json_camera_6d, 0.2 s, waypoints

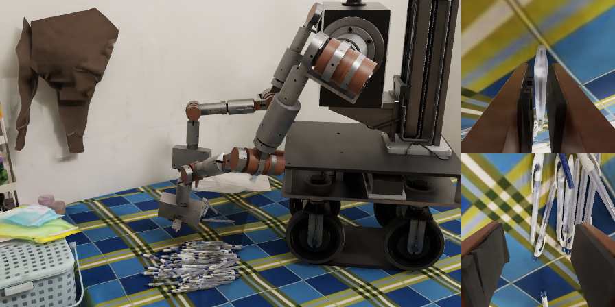R -155 116 2132, -6 95 32, 98 12 -18, 40. L -186 259 1923, -16 68 71, -97 -24 1, 8. Camera 952, 0 -94 -34
{"right": {"position": [-0.155, 0.116, 2.132], "rotation": [0.209, -0.303, 0.930, 0.976, 0.121, -0.180], "gripper": 0.040}, "left": {"position": [-0.186, 0.259, 1.923], "rotation": [-0.175, 0.690, -0.702, -0.971, -0.239, 0.006], "gripper": 0.008}}

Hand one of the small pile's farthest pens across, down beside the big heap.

{"right": {"position": [-0.157, 0.120, 2.182], "rotation": [0.281, -0.286, 0.916, 0.959, 0.110, -0.260], "gripper": 0.040}, "left": {"position": [-0.188, 0.276, 1.928], "rotation": [-0.193, 0.675, -0.712, -0.964, -0.267, 0.007], "gripper": 0.000}}
